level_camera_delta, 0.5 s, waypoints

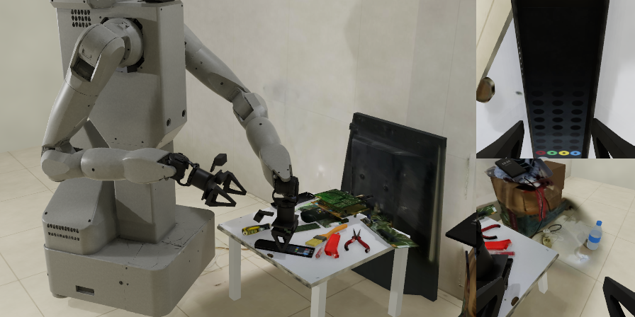R -2 671 1503, 89 34 -32, -34 1 -94, 89. L 153 890 1613, -1 100 -1, 35 1 94, 58. Camera 910, 0 34 94, 100 0 0

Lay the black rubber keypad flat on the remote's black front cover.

L500467503501499500517
